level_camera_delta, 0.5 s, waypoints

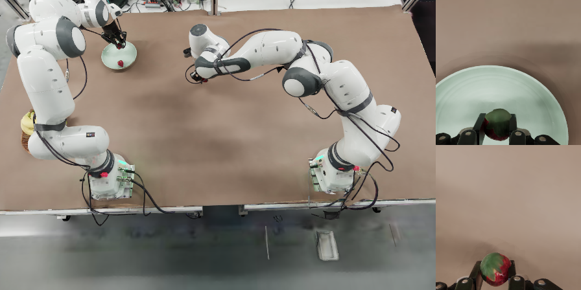R -73 1087 775, 1 100 3, 89 -2 45, 27. L -549 1073 994, 0 100 1, 100 -1 3, 25. Camera 1131, 0 94 35, 100 0 0

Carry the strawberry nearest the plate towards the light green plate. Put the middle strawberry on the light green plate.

R494528494496509501473 L494534509499499501475
